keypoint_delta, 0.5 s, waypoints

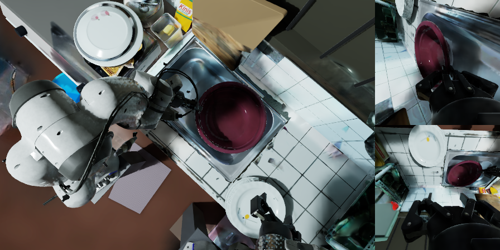R 249 694 -160, 33 87 37, -74 0 67, 89. L 42 1042 186, 72 67 -19, -65 74 17, 17. Camera 1082, 0 99 11, 100 0 0

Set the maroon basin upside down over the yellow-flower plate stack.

L513252467474513492459545506
